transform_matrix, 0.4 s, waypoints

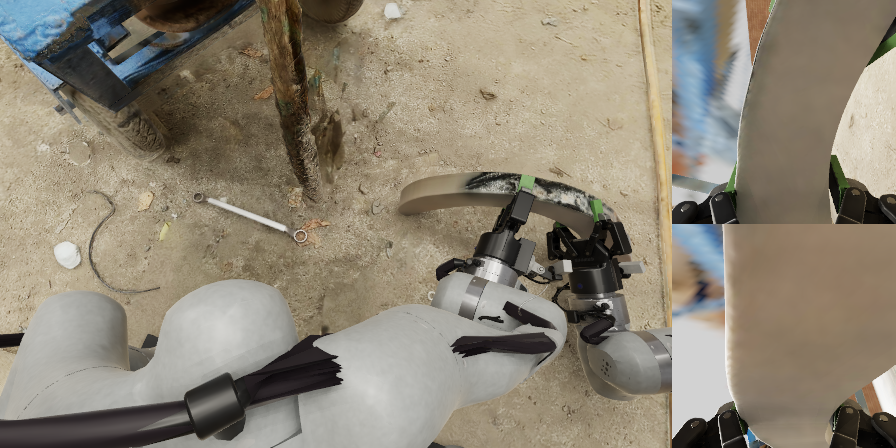R 562 -363 174, 88 43 21, -1 44 -90, 65. L 555 -246 194, 99 -12 5, 3 -12 -99, 70. Camera 164 -6 838, 31 10 -95, 33 -95 0
right matrix: 0.480 -0.006 0.878 0.562 -0.787 0.440 0.433 -0.363 -0.388 -0.898 0.206 0.174; gripper: 0.065
left matrix: -0.122 0.033 0.992 0.555 -0.986 -0.116 -0.118 -0.246 0.111 -0.993 0.047 0.194; gripper: 0.070

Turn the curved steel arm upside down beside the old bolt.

right matrix: 0.481 -0.009 0.876 0.560 -0.786 0.438 0.436 -0.363 -0.388 -0.899 0.204 0.178; gripper: 0.025
left matrix: -0.119 0.011 0.993 0.557 -0.986 -0.116 -0.117 -0.246 0.114 -0.993 0.025 0.194; gripper: 0.026
